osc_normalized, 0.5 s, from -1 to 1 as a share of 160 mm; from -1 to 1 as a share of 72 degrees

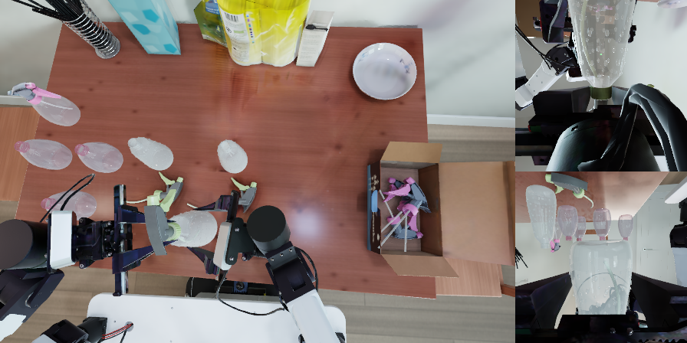R 281 8 196, 9 96 -28, -99 10 1, 72. L 279 19 305, 18 -98 -8, 98 18 0, 28. Camera 310 -146 713, 18 7 -98, 6 -100 -6

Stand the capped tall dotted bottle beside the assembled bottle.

[0.004, -0.002, 0.004, 0.000, 0.003, 0.121, 0.29, 0.001, 0.005, 0.007, -0.003, -0.009, -0.078, 1.00]
